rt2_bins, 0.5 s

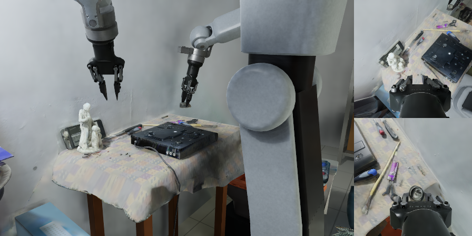R 520 -315 64, 13 22 -97, 86 -50 0, 45. L 399 182 190, 27 -32 -91, -76 -65 0, 28. Camera -238 682 352, 60 -75 -27, -78 -63 0

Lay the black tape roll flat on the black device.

0 99 174 145 127 128 100 177 128 128 128 128 128 128 184
